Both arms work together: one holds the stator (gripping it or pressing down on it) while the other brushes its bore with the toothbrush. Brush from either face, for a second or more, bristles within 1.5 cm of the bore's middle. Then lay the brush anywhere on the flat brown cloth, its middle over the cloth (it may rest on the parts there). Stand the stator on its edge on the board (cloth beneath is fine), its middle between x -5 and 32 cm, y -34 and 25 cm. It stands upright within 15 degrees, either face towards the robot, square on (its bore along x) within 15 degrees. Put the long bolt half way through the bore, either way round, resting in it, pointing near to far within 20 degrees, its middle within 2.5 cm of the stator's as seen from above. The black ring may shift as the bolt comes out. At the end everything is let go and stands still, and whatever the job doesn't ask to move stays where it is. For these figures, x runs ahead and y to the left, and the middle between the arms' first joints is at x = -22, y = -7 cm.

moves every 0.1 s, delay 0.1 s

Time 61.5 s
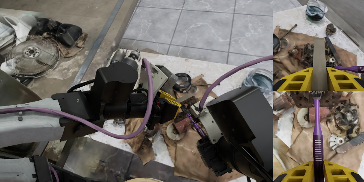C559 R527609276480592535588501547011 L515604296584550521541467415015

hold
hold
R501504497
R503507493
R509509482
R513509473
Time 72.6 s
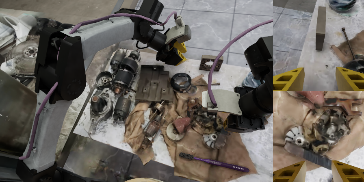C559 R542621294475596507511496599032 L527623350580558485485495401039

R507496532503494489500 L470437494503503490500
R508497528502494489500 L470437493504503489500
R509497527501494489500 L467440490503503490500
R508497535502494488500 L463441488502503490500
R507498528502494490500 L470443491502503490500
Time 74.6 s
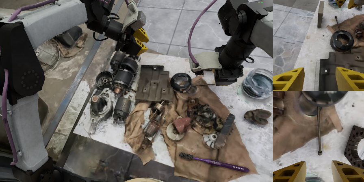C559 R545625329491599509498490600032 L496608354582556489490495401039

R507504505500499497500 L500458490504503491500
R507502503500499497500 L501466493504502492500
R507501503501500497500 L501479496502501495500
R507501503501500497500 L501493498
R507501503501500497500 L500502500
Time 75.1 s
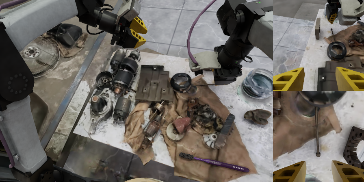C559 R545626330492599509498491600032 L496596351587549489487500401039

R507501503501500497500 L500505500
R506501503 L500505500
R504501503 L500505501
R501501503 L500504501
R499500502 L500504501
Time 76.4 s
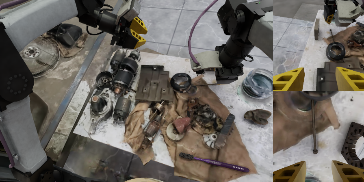C559 R547628331494599509497491600030 L496596351587549488487499401039

R499526495491499507495 L500502502
R499518492493499506500 L500502501
R497512493495499505500 L500502501
R496509495497500504500 L500502501
R496511495497500503500 L500502501
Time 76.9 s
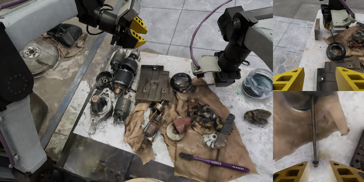C559 R547636332490599503497496600023 L496596351587549489487499401039

R497514496497500503500
R497515494497500502500
R498516494497500502500
R498516494497500502500
R498513496498500502500
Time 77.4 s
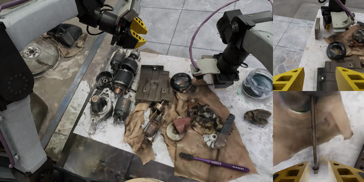C559 R547639332489599503497497600023 L496597351586549489487499401039

R498511496498500502500
R498510494497500502500
R498508494497500502500
R498508493496500502500
R498508493496500502500
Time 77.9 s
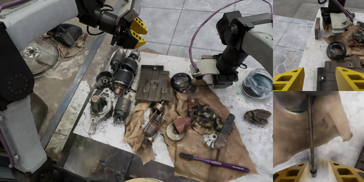C559 R547640332489599504497496600023 L496597351586549489487499401039

R498508493496500502500
R498505494497500502500
R499504494
R499504494
R499504494
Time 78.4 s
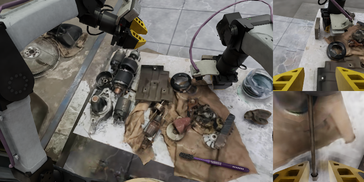C559 R547641332488599503497497600023 L496597351586549489487499401039

R499504494
R499504494
R499504494
R499504494
R499504494
R499504494
R499504494
R499504494498499499477
R499504494498499499477
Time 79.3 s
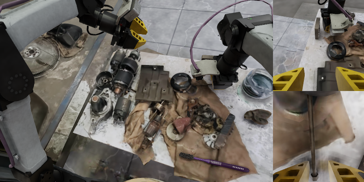C559 R547641331487599502497498600016 L496597351586549489487499401039

R499503499500500499492
R499503502
R499503502
R499503502
R499503502
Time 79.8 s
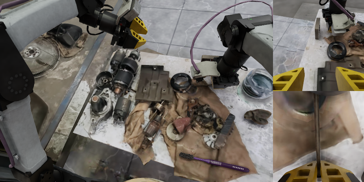C559 R547641330487599500497499600004 L496597351586549489487499401039

R499503502
R501498502501500495497
R502493502502500491497
R509486502503500484497
R515479502505500479497
R521473502506500478497
R527467502506500479497
R528456501506500485497
R525445501507501492497
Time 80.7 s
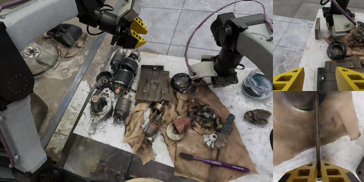C559 R548639330500600502495498600004 L496597351586549489487499401039

R521442502508500496497
R516440505509501499497
R509446506509500499497
R504455506509500499497
R501465503507499499497
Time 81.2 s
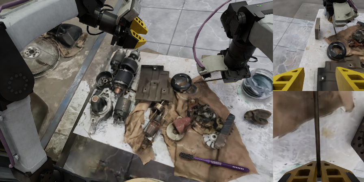C559 R554632330504600503496497600004 L496597351586549489487499401039

R501468502506499499497
R501469502506500499497
R501469503506500499497
R501471505507500499497
R501477505506500499497
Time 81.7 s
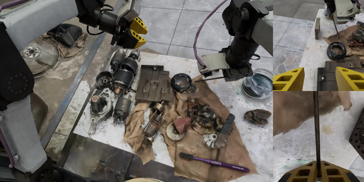C559 R554628330504600505495495600004 L496597351586549489487499401039

R501488503504500499497
R501499502
R500506501
R500507501
R500507501
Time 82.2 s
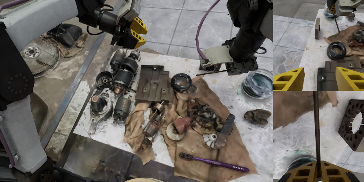C559 R555622331504599510495490599004 L496597351586549489487499401039

R500507501
R500507500
R500507500
R500506499
R500504499
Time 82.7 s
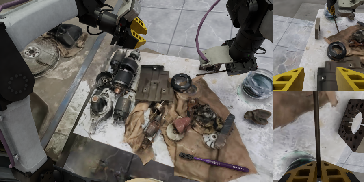C559 R555622331505599511495490599004 L496597351586549489487499401039

R500504499
R499505498499504501497
R497506496499508502497
R496506494500516503497
R494503493502522504497
R493497494504526505497
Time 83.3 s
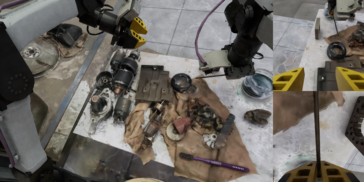C559 R555628329505600506503494600004 L496597351586549489487499401039

R491487497508528505497
R489481500510529505497
R489482500510529505497
R489485499509530506497
R490489498508530506497
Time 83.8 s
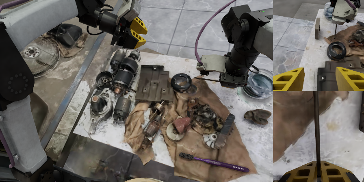C559 R553630325503600506534493594004 L496597351586549489487499401039

R490490498508530506497
R489489499508530506497
R488488499509530506497
R488487500509530506497
R489487500509531506497
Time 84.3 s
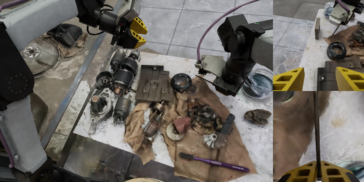C559 R551633322502600508564493576004 L496597351586549489487499401039

R490487501509531505497
R490488501508531505497
R489488501508531505497
R489488502508531505497
R489489501509531505497
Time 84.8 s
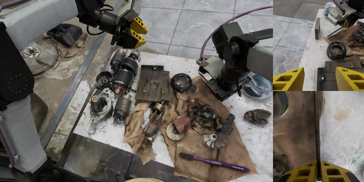C559 R549635319501599510587494550004 L496597351586549489487499401039

R490488502509531505497
R490488503509531505497
R489487506509531505497
R488488507509531505497
R488488507508531505497
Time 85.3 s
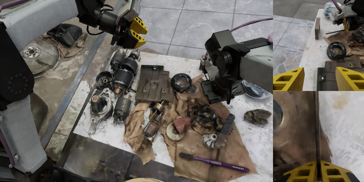C559 R546637317501599513598497517004 L496597351586549489487499401039

R488488508508531505497
R493488517508526504497
R497489526507522503497
R502489538506515502497
R506494543504510500497
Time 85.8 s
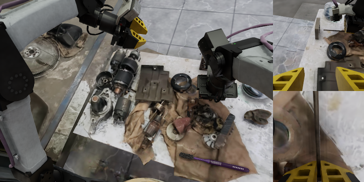C559 R543635321501598518599501488004 L496597351586549489487499401039

R507501528501506499497
R512506521499505499497
R513505518498504499497
R512503522500503499497
R510503521
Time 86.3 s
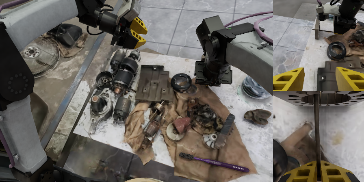C559 R544635332501598520598503483004 L496597351586549489487499401039

R509503515
R508503513
R507503512
R508503511
R507503509
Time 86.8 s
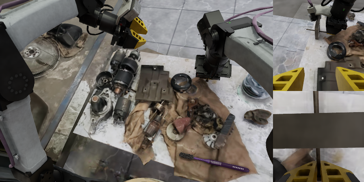C559 R545637338501598521598503482004 L496597351586549489487499401039

R507503509
R507503510
R507502509
R506502505
R506501503
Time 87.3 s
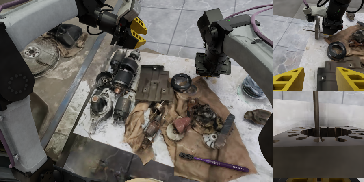C559 R546637341501598521598502482004 L496597351586549489487499401039

R505500503
R505500504
R505500505
R504501504
R503501502
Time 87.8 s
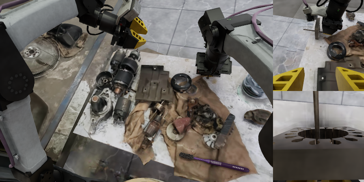C559 R547637341502598521598502481004 L496597351586549489487499401039

R502501501
R500501500
hold
hold
hold
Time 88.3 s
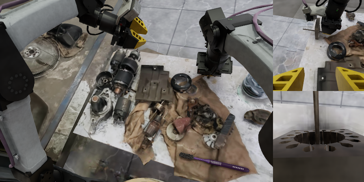C559 R547638341502598521598502481004 L496597351586549489487499401039

R500500499500500499527
R500500499499500499527
R500500499499500500520
hold
hold
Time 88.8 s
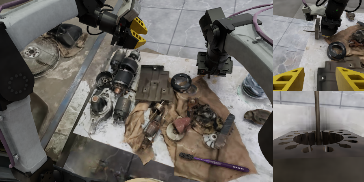C559 R547638341502598520598502481030 L496597351586549489487499401039

hold
hold
hold
R499496499501500500500
R498491497
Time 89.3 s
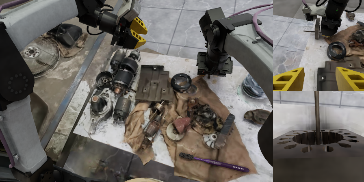C559 R547638341502598520598501481030 L496597351586549489487499401039

R497479492503500499500
R496466486505500499500
R496446481511500498514
R492424483519500498514
R491430494519500499509
R491434502519500499500
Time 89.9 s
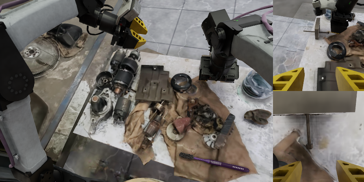C559 R548630332505598521598499481043 L496597351586549489487499401039

R494447504516501499500
R498462498510502498500
R498466496508502499500
R497470498507501500500
R498475498506501500500
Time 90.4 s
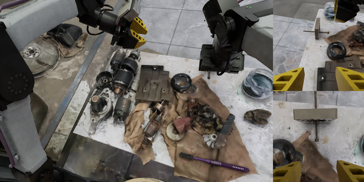C559 R546616333507594533598500482044 L496597351586549489487499401039

R498478498506501500500
R498478498506501500500
R497478498506501500500
R497478498505501501500
R497481499505501501500
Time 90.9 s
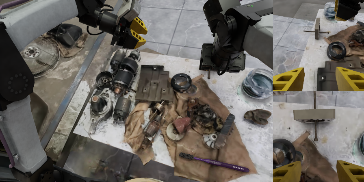C559 R546614333507594534598499481044 L496597351586549489487499401039

R498488500503500501500
R500497500
R500503500
R500505500
R500504501
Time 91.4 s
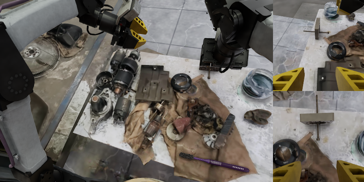C559 R546609333507592538598501481044 L496597351586549489487499401039

R500504501
R500504501
R500504501
R500503501
R500504500
R500504500
R500504500
R500504500
R500504500
R500503500
R500503500
R500503500
R500503500
R500502500
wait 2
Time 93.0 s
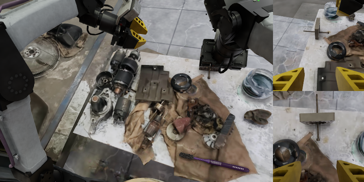C559 R546610333507592538598501481044 L496597351586549489487499401039

done
